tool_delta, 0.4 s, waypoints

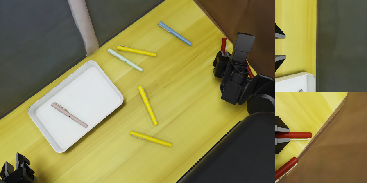R 292 836 312, 12 73 68, 98 0 -18, 12. L -339 743 -35, -44 71 55, 78 -1 63, 31. Camera 857, 0 98 22, 100 0 0

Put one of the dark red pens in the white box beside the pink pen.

R498500500500500500488 L500500500500500500499
